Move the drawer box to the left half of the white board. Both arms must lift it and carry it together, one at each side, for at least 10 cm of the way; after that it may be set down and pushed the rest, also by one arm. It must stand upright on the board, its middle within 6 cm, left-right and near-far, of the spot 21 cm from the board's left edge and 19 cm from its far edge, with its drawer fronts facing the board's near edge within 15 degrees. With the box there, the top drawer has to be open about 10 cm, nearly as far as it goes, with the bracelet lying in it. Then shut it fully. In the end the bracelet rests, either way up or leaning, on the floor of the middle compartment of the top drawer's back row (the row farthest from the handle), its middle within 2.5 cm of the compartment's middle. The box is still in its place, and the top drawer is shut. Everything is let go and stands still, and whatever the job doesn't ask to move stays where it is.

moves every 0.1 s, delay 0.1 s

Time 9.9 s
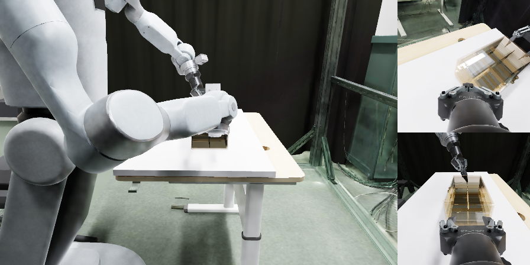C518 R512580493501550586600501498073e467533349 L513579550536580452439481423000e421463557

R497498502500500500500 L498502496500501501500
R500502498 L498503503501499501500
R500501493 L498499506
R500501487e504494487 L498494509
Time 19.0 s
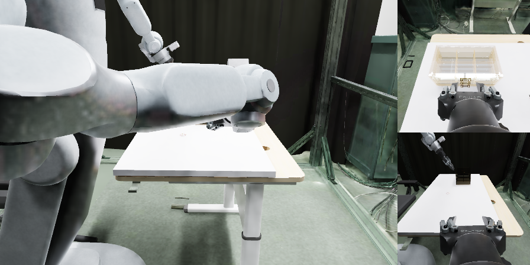C518 R521559439501550587600501499072e459515309 L494569596558582498498499400051e415436553

L513517505
L510514503
L506510503
L502505502501500501470
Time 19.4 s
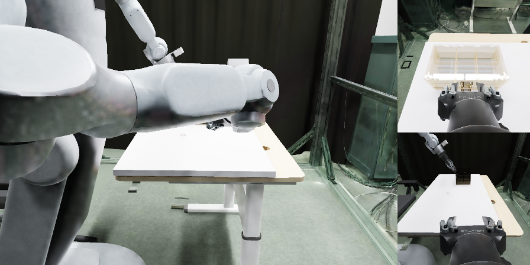C518 R521559439501550587600501499072e459515309 L498574597558582498498499400051e416443555

L501502501500500501470
L500500500500500500479
L500500500500500500490
L500500500500500500490
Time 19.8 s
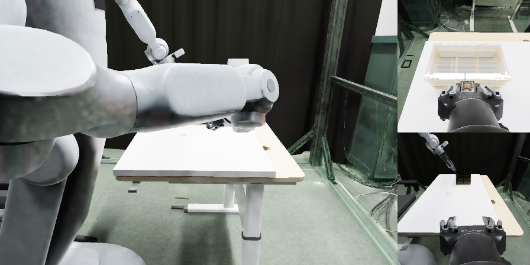C518 R521559439501550587600501499072e459515309 L499575597557582499498500400032e417444555

L500500500500500500490
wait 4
L494501500
L488503500
L476502500
L466502501
L460502501
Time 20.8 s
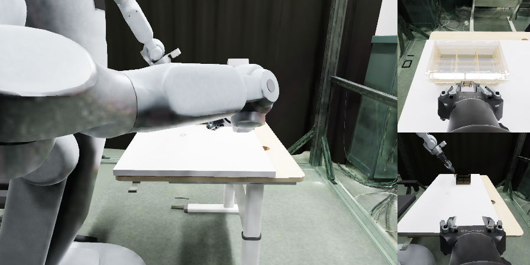C518 R521559439501550587600501499072e459515309 L493575597558581499498500400032e417442554

L460502500
L461502500
L463502500
L472502500
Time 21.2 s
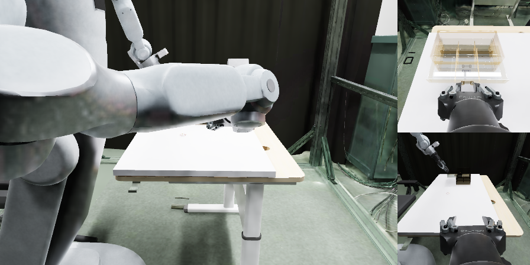C518 R521559439501550587600501499072e459515309 L479575597558581499498500400032e417438553

L480502500e506496499
L489502500e506498500
L495502500
L497502500
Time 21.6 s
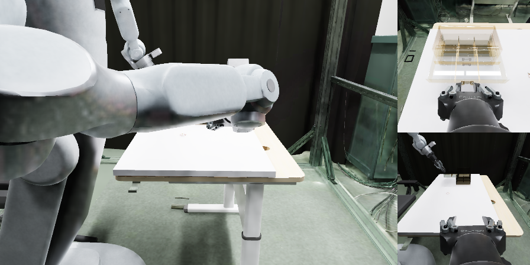C518 R521559439501550587600501499072e459515309 L473575598558582499498500400032e418437553

L497502500
L497502499
L497502499
L497501500
L498501500
L498501500500500501514
L498501500500500501512
L499500500500500500509
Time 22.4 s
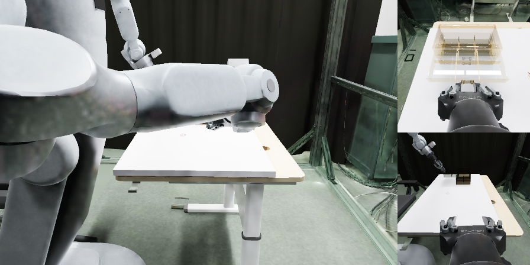C518 R521559439501550587600501499072e459515309 L472576598557582499498500400037e418437553

L501500500
hold
L502499499
hold
L499494500
